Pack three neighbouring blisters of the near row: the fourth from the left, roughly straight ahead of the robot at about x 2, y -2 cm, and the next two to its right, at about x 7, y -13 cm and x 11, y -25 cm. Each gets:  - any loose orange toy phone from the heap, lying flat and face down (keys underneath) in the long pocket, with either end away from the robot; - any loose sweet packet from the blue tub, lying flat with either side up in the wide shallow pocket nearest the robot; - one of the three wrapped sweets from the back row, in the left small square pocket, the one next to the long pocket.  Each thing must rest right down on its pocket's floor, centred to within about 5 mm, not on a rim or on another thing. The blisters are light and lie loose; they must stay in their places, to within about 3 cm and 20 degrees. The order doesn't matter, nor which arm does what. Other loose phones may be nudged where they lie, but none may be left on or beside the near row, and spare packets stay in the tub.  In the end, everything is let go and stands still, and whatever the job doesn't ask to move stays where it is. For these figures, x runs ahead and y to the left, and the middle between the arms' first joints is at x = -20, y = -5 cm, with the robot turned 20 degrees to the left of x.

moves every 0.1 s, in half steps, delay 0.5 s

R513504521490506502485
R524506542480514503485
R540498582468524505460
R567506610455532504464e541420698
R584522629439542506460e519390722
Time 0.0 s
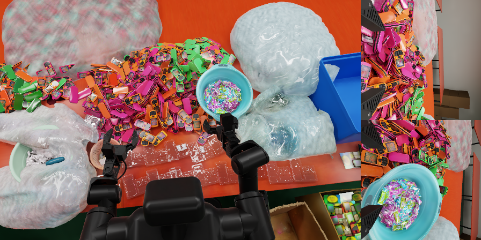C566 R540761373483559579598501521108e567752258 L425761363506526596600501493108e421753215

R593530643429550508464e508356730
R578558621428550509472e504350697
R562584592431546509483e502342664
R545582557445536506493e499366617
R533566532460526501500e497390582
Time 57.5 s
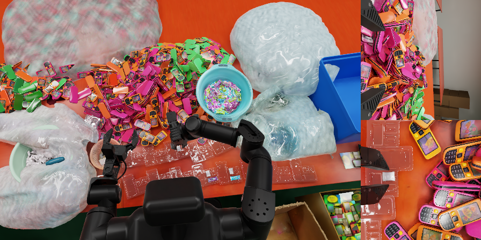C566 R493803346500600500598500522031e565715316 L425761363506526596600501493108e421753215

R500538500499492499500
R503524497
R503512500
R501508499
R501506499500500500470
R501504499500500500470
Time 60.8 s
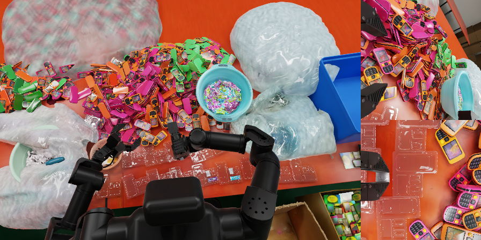C566 R497798323501600500597499524021e576717310 L437773361545558568565532431092e383739237

R500520500e492484517 L528526502485550536491
R502504504 L531526502485550533493
R497496503 L528530502485548533491
R497496500 L527534504485548536493
R497496500e493482516 L526538502487546531492
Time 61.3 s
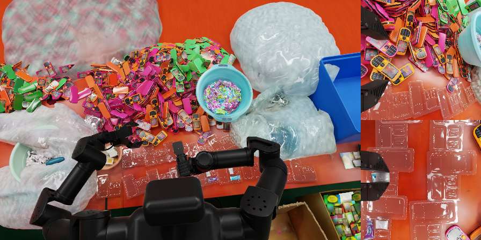C566 R500804306500600499597500522021e583720305 L444781359546581536515533407080e377729261

Re493476519 L523542502487542529494
R499496504 L510544504492522517500
R497498503 L504540507497506506500
R497498500 L496526504
R497496500 L501510499
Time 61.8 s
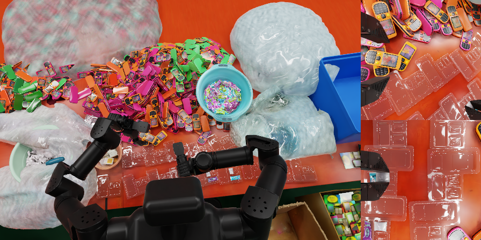C566 R501805306500600499598500522021e582718307 L452789358529596506464516408068e387727283

R496496502e496492507
R497496503e496492507
R497496503
hold
hold
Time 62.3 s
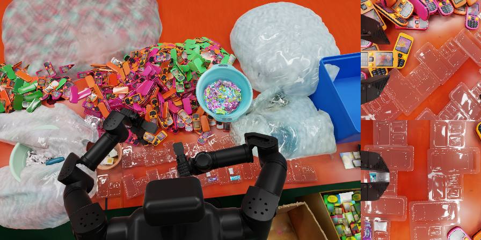C566 R501805306501600500597500522021e581716309 L453797359521598500454510412065e394726290

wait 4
R499514499 L500512503501500499495
R499530499 L502522504500500497495
R501530499 L503530500497500497490
R501522499 L507530501497500497492
R500512500499500499514e492494509 L506530500499500499495
R501508499e493490510 L503528500
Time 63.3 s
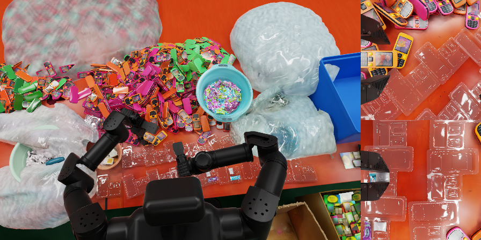C566 R500805307500600500597500523021e581715309 L453797359522598501454511412064e395727290

R502504504501498499508 L503520500
L503514500
L503510500
L501508499
L503504500500500500460
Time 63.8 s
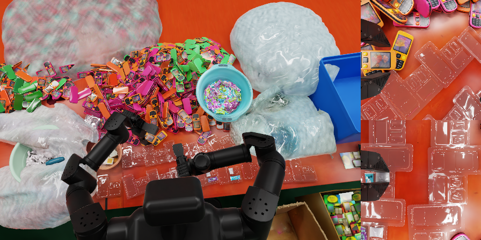C566 R500810306500600499597500522028e579716310 L454805360523597500454511412055e397728290

Re497492506 L503500500500500500460
Re497492506 L503500500499500499460
L503500500499502499460
L503500500500502500460
L501500499500500500460
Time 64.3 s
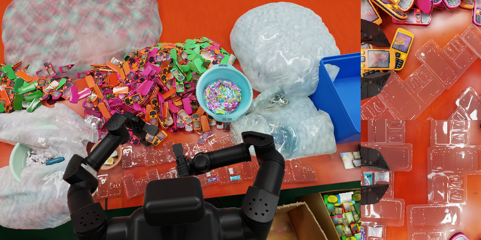C566 R500810306501600500597499523031e579715311 L454807360523597500454510412046e398729291

hold
hold
hold
hold
R500500500500500500470
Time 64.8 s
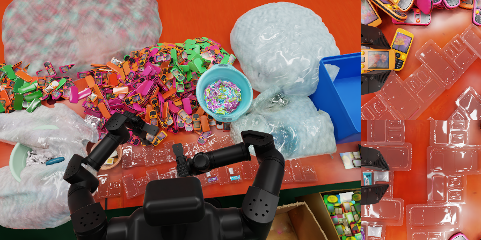C566 R501810306501600500597499523031e579714311 L454807360523597499454510412044e398729291

R500502500500500500470
R500502500500500500479
R500500500500502500481
R500498503500502500481
R500498506500500500481
R500500506500500500514e496486510
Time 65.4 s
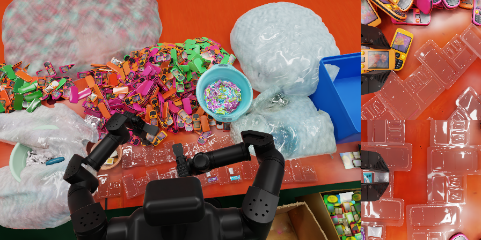C566 R500810306501600500597499523020e578714311 L454807360523597499454510412044e398729291

R500502506e495486509
R503502506501500499508
hold
hold
hold
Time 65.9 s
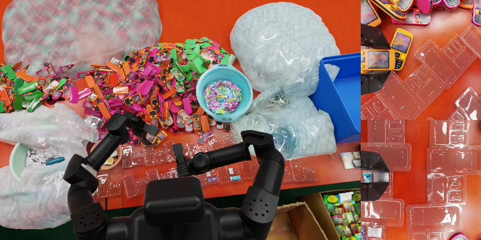C566 R500810307500600499597500522021e578714311 L454807360523597499454510412044e398729291

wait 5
R500490500 L500492500
R500482500 L500482500
R500466500 L497460500
R501454501 L497442500
R500434511507498515500 L514424497484490485490
R502418521512498531500 L532414492468482470490
